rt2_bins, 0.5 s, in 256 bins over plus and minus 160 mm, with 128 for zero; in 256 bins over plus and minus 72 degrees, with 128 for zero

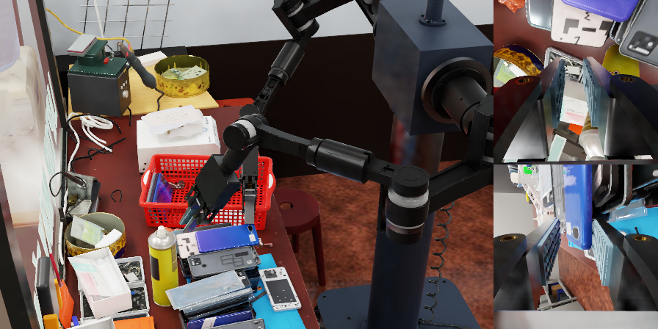R 475 102 122, 16 90 -41, -3 -41 -91, 27. L 638 152 178, 46 -19 -87, -27 90 -34, 16. Camera 760 1720 1394, -14 -82 -55, -99 17 0

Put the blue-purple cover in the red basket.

0 128 127 128 128 129 128 255 128 128 128 128 128 128 204
